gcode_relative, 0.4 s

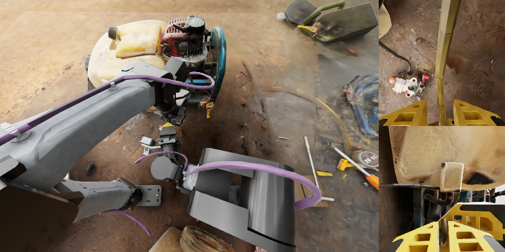R 246 80 119, 99 11 -4, 3 8 100, 4. L 271 56 123, 12 -11 -99, -41 -91 5, 19. Camera 57 2 557, 39 0 -92, 1 -100 0

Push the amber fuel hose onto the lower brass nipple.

T1 G91 G1 X0.5 Y-0.2 Z1.1 A0.2 B0.0 C0.1 S0.0
T2 G91 G1 X-3.3 Y3.0 Z29.8 A0.0 B0.0 C0.0 S19.5
